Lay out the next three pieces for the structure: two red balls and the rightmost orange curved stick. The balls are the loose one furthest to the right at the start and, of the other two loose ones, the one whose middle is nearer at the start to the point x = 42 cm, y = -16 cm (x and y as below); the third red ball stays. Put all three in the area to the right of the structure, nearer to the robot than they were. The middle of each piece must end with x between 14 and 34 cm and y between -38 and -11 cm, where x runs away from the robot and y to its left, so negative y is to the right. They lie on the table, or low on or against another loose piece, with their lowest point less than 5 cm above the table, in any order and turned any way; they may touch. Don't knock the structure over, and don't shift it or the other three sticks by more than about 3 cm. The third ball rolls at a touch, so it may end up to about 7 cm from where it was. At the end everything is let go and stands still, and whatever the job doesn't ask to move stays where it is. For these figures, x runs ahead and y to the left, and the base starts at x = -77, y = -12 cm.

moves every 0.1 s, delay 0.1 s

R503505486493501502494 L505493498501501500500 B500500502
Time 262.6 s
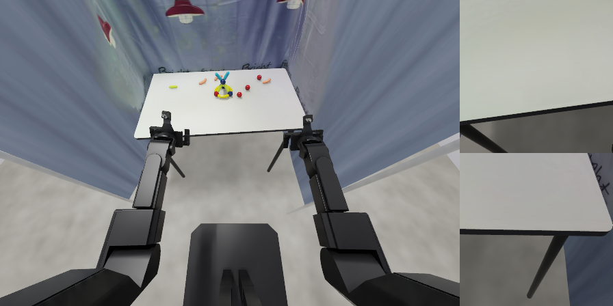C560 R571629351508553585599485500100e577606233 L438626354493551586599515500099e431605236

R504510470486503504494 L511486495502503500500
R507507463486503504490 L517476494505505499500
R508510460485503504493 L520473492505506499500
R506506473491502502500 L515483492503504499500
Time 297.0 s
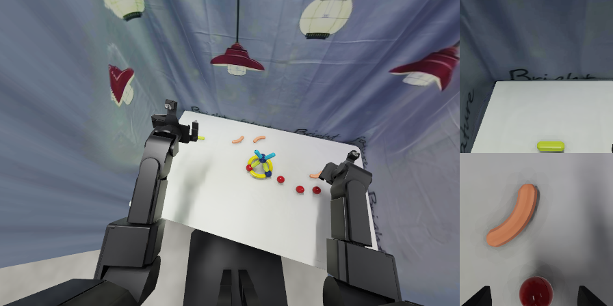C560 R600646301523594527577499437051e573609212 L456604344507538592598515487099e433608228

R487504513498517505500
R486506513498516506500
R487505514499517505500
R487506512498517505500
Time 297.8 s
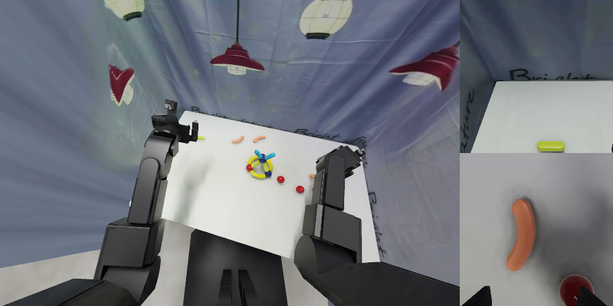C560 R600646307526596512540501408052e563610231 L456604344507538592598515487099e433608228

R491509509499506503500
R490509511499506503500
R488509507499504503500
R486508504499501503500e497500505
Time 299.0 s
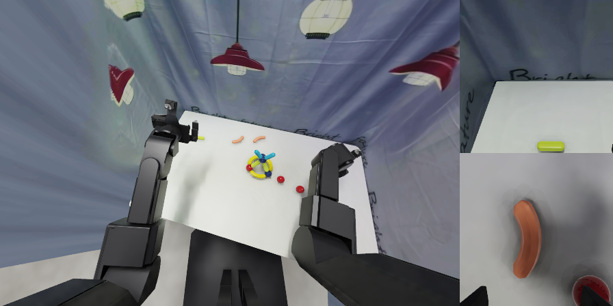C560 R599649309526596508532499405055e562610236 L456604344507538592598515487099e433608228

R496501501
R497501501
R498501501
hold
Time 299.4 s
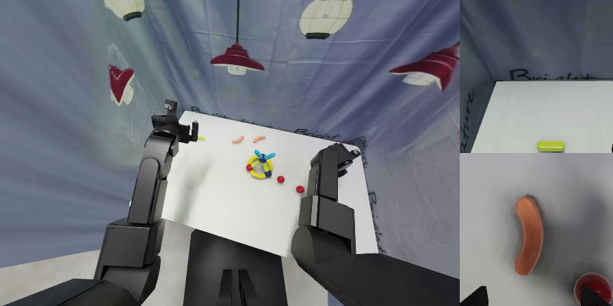C560 R599649309526596508532499405055e562610237 L456604344507538592598515487099e433608228

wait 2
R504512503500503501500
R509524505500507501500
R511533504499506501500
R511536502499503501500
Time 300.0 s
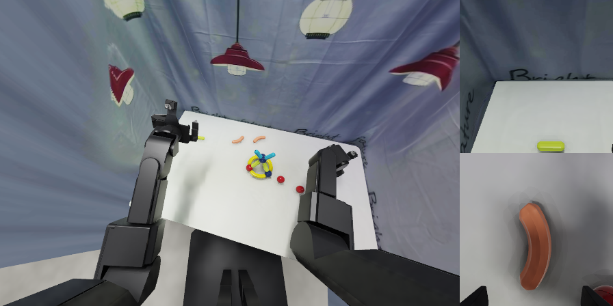C560 R600655312526596509529501404055e561609239 L456604344507538592598515487099e433608228

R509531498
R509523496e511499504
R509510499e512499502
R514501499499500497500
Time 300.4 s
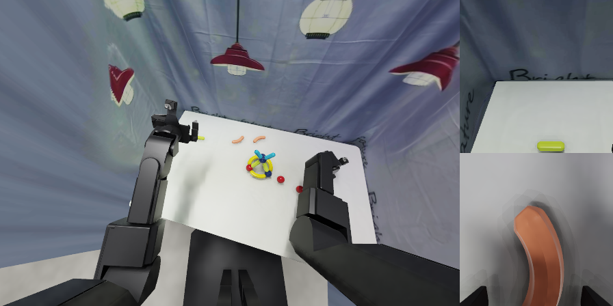C560 R599667312522597508527502404055e561609241 L456604344507538592598515487099e433608228

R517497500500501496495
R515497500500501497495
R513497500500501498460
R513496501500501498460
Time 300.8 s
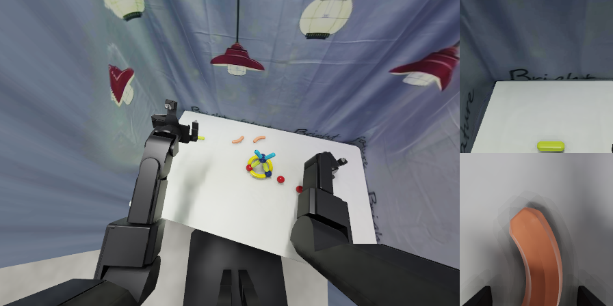C560 R600668311523597507528500404043e562609241 L456604344507538592598515487099e433608228

R514496501500501498472
R514496501500501498489
R511496500501501498489
R505498500500501499489
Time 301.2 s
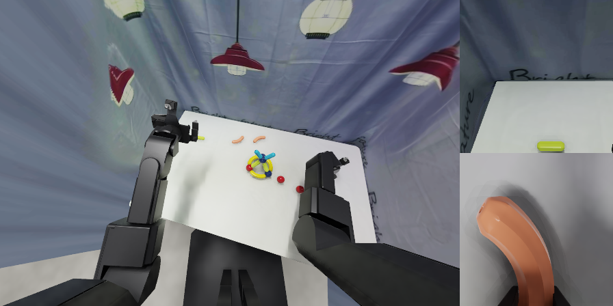C560 R602668312525597507527500404019e563609242 L456604344507538592598515487099e433608228

R501487499
R501474500
R506459497502499497490
R509455489502499497490e519502480
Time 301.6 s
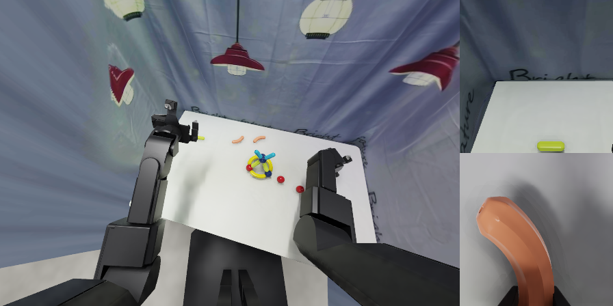C560 R601661312522597505526499404019e565608241 L456604344507538592598515487099e433608228

R510473487502500497490e516502481
R511493489500499496490
R501503492
R500505492
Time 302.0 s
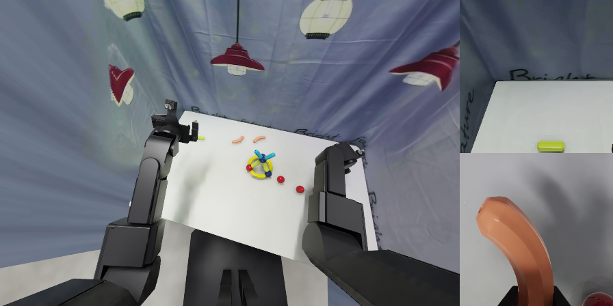C560 R603651311524597509527502404019e569608238 L456604344507538592598515487099e433608228

R500504492
R500504492
R500504492
R500503495
hold
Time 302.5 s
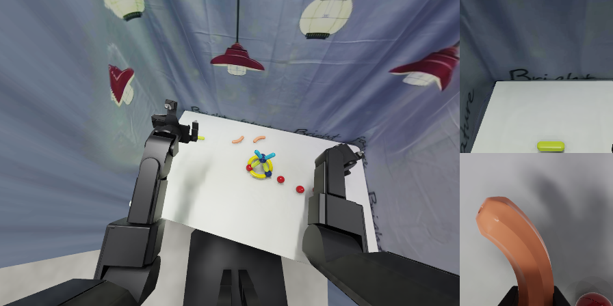C560 R603652310524597507527500404019e569609237 L456604344507538592598515487099e433608228

hold
hold
R497499487500494500490
R496499474500489499490
R497500460500486499490
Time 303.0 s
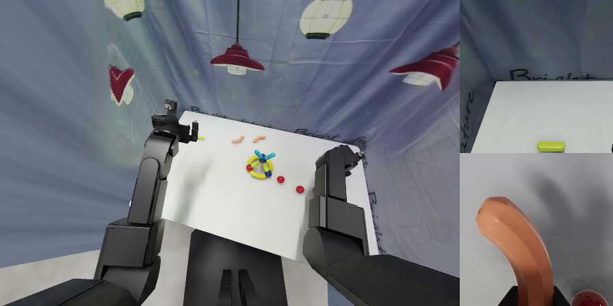C560 R603652307524597508532500405019e569609233 L456604344507538592598515487099e433608228

R498499460500485500490
R503493474502489498490
R501493476502489499490
R496494473502485500490
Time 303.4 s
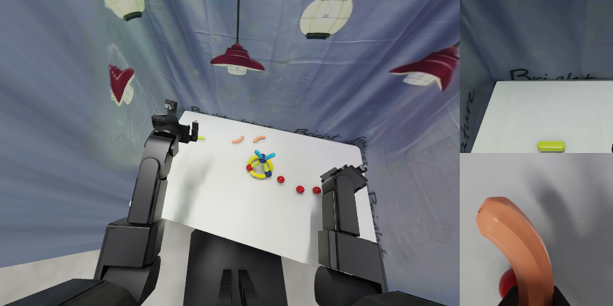C560 R601652292522597512549500413019e572609214 L456604344507538592598515487099e433608228

R500497471500488499490
R501508472499489499490
R498515479501485500490
R499513481500489499490
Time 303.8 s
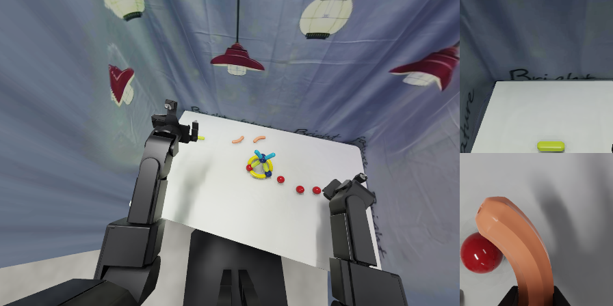C560 R599654283520596518564501423019e574606200 L456604344507538592598515487099e433608228

R502522482498495499490
R501527498500496500490
R500529498
R500525498
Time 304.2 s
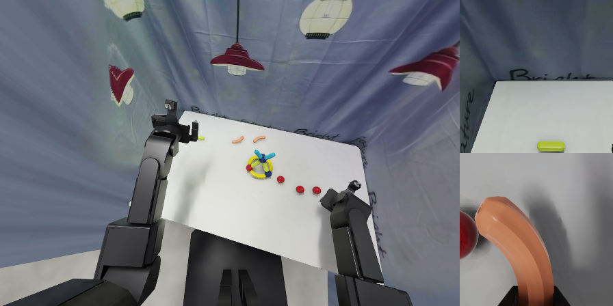C560 R600661277520596520571500430019e576604194 L456604344507538592598515487099e433608228

R499514502
R498508504
R498503507501500502522
R498502508501500502522
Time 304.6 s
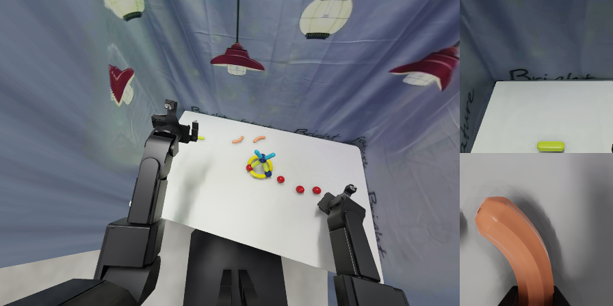C560 R600666276520596518571498430021e576604194 L456604344507538592598515487099e433608228

R499501507501501501516
R499501507
R498501508
R498501508
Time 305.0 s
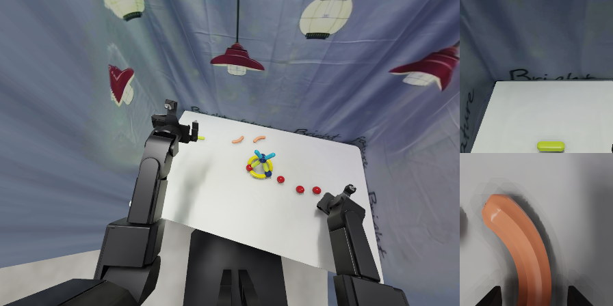C560 R600667276519597518571499430039e576604194 L456604344507538592598515487099e433608228

R499500506
R499488503
R499477501
R500460502505499496500
